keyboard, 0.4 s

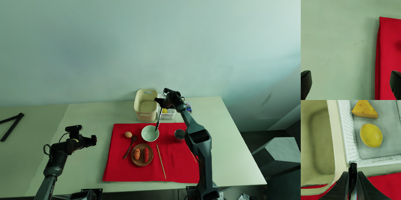R 65 733 591, -23 88 41, 91 34 -23, 10. L -393 703 329, -8 83 55, 99 0 14, 100. Camera 920, -3 75 66, 100 3 0

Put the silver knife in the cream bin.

R> a10 r43 w37 i8 e7 j7 x10
